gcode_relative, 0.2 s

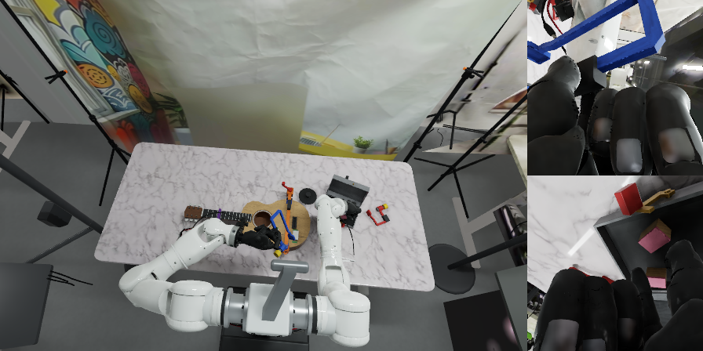R 509 -360 58, 26 12 -96, -19 98 7, 33, tips 13 -135 209, 28 -161 197, 12 -122 113, 25 -126 115, 25 -115 98. L 301 -12 293, 48 -65 -59, -35 -76 55, 16, tips -9 154 187, 1 166 190, -9 130 109, -4 126 98, 9 126 85. Camera -80 13 1416, 50 3 -87, 7 -100 0

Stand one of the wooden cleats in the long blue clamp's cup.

T1 G91 G1 X0.1 Y0.0 Z-0.5 A0.0 B0.0 C0.0 S36.9
T2 G91 G1 X0.0 Y0.0 Z0.0 A0.0 B0.0 C0.0 S0.0
